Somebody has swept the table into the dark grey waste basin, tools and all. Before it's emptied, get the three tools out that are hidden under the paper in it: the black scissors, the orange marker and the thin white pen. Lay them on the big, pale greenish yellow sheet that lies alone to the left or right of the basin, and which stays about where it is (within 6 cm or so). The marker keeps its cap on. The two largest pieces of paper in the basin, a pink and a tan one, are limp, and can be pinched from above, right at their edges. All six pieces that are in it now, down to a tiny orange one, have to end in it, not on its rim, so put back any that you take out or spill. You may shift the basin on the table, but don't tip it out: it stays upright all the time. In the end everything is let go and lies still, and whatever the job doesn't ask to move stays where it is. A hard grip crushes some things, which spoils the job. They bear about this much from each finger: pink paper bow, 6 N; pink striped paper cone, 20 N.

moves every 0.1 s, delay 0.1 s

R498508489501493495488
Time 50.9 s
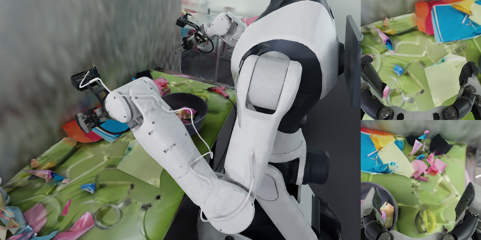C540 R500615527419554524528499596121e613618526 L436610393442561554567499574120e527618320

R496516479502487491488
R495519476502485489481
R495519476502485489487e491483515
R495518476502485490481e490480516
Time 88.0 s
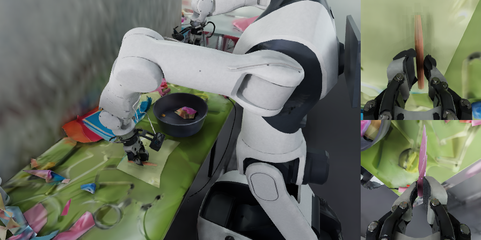C540 R518628535481596481459510591008e605554542 L464679397521598494478499402011e480554366

L502507501
L502506501
L501503501500501499517
L501502501500501500517
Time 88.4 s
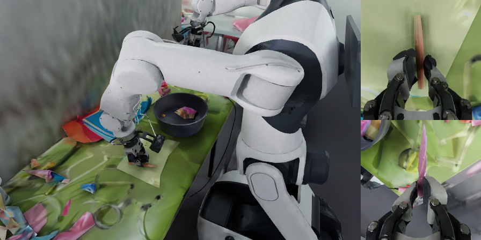C540 R518628535481596481459510591008e605554542 L464681397522597494478499402012e480555367

L501501501500500500514
L502501500
hold
hold
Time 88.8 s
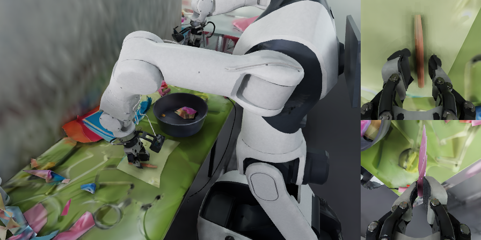C540 R518628535481596481459510591008e605554542 L464681397522597494478499402026e481553366

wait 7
L500477500
L500454500
L498442504
L500443505
L507462516501504501500
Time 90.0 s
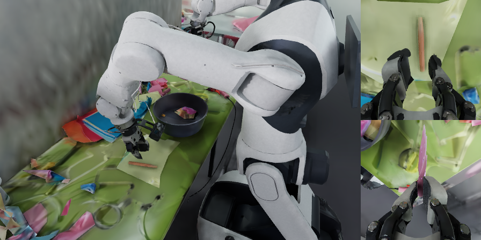C540 R518628535481596481459510591008e605554542 L465662398522597494478499403026e483543365

L512479526501508501500
L517489531500509500500
L516493532500509500500
L517497532500508500500e500503519
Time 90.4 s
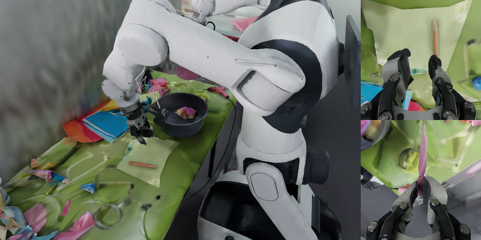C540 R518628535481596481459510591008e605554542 L470656408521597492468499405026e485538368

L517500532500508500500e500506519
L511500520500505500500
L511500521500505500500
L513500527500507500500
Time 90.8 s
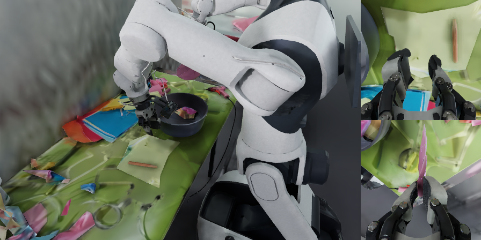C540 R518628535481596481459510591008e605554542 L475656418520597490460499408026e486539375

L518500533500509500500
L511500520500505500500
L510500520500505500496
L513501526500506500500
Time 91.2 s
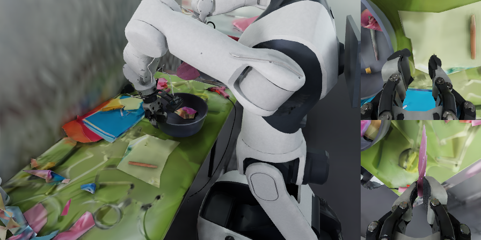C540 R518628535481596481459510591008e605554542 L481656428519597488451499413026e487540383

L517501533500508500500
L510500520500505500500
L509504520500504501500
L512508526500505501500
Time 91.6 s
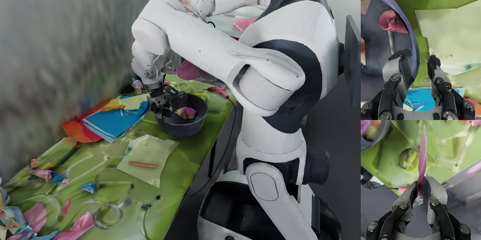C540 R518628535481596481459510591008e605554542 L486656439518597487444499417023e490543392

L517509530500505500500
L510506519500503500500
L507508514
L506509513
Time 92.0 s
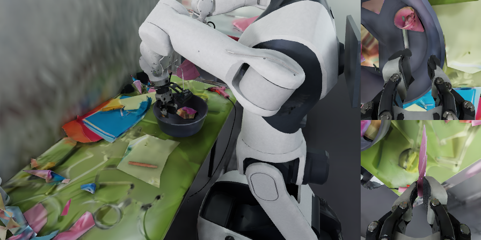C540 R518628535481596481459510591008e605554542 L491659448517598486440499420023e493547400

L507509513
L505508511
L505506508
L504505506
